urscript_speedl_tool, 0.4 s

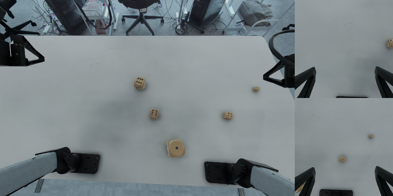R 354 268 175, 1 91 42, 100 -1 1, 98. L -351 245 230, 0 88 48, 100 0 -1, 98. Camera 551, -3 92 40, 100 3 0

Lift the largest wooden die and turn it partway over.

speedl(in_tool([-0.139, -0.187, 0.076, 0.38, -0.13, -1.03]), a=5) # right
rq_move(0) # right
speedl(in_tool([0.000, 0.000, 0.000, 0.00, 0.00, 0.00]), a=5) # left
rq_move(0) # left
